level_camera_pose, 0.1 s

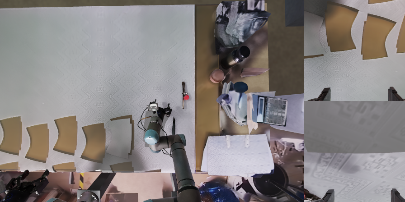R 35 1103 29, 22 71 67, -95 0 31, 87. L -538 726 -292, 0 88 48, -100 1 -2, 88. Camera 1150, -3 100 3, 100 3 0
R509776257522571567405500531087 L366682177500588548400501498088

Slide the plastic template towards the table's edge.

R509779257522571567405500531087
